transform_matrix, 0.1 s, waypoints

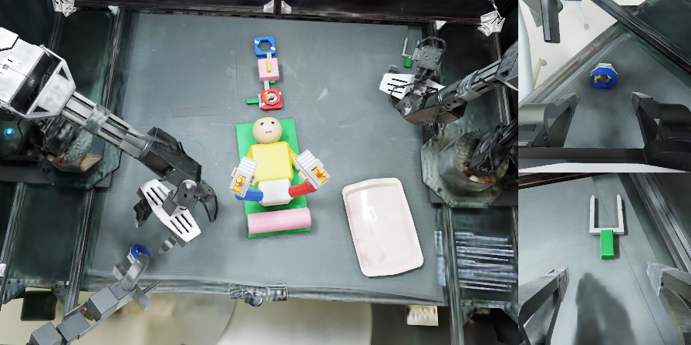R 256 -350 30, 84 -20 -51, -22 -97 1, 68. L -210 254 71, -43 44 -79, 71 71 2, 66. Camera -292 25 909, 28 0 -96, 5 -100 1
right matrix: 0.499 -0.224 0.837 0.256 -0.108 -0.974 -0.197 -0.350 0.860 0.008 -0.511 0.030; gripper: 0.068
left matrix: -0.563 0.706 -0.430 -0.210 0.548 0.708 0.445 0.254 0.618 0.015 -0.786 0.071; gripper: 0.066

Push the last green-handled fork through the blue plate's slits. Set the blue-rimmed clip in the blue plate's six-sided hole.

right matrix: 0.505 -0.223 0.834 0.255 -0.096 -0.975 -0.203 -0.356 0.858 0.023 -0.514 0.029; gripper: 0.069
left matrix: -0.521 0.740 -0.425 -0.221 0.569 0.673 0.472 0.259 0.636 0.004 -0.772 0.064
